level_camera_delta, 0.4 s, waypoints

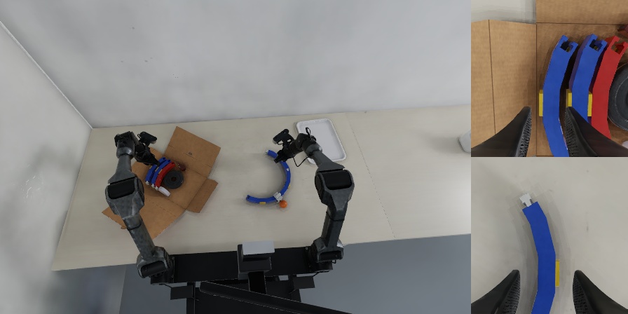R 223 996 567, -22 94 26, 78 0 63, 44. L -396 982 525, 7 99 13, 87 0 -49, 28. Camera 1070, 0 87 49, 100 0 0

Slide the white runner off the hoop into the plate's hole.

R499543502500500500501 L619490549510499507499
